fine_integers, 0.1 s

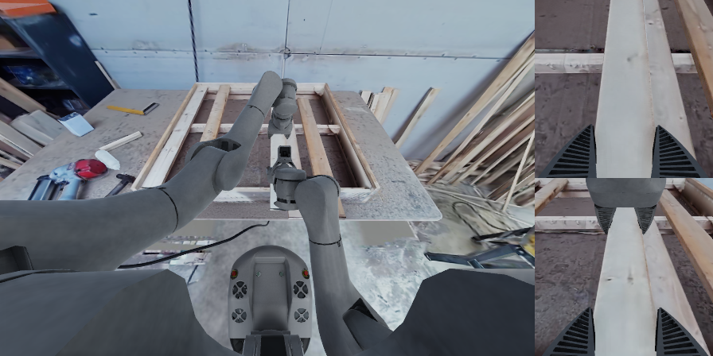R 486 -33 145, 72 -1 -69, -2 -100 0, 83. L 705 -38 144, 51 -1 -86, -2 -100 0, 82. Base. Head 0 54. Camera 58 23 667, 59 -1 -81, 0 -100 0
48580,-3346,14510,28836,-326,12296,8286,70524,-3777,14385,30303,-317,8224,8222,0,0,0,0,9433

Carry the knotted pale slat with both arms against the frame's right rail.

48574,-3344,14511,28833,-352,12320,5376,70530,-3770,14392,30279,-311,8243,5369,347,-954,0,0,9425
